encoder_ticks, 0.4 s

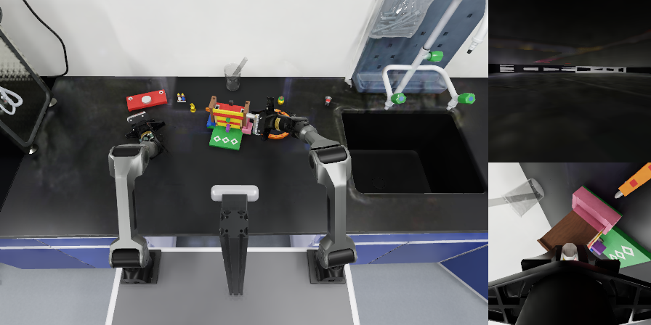R joints 10 131 -87 -82 -35 9, 545 -77 108, 58 67 -46, -70 13 -70, 19. L joints 1 144 -81 -35 -43 18, 594 393 20, 86 40 -31, -43 90 -1, 34. Camera -199 -12 1038, 50 -2 -87, -1 -100 2
2166,3534,1056,1115,1646,2155,19,2059,3691,1124,1652,1554,2249,34

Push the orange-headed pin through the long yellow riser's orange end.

2166,3534,1056,1115,1646,2155,0,2063,3718,1092,1662,1565,2247,35
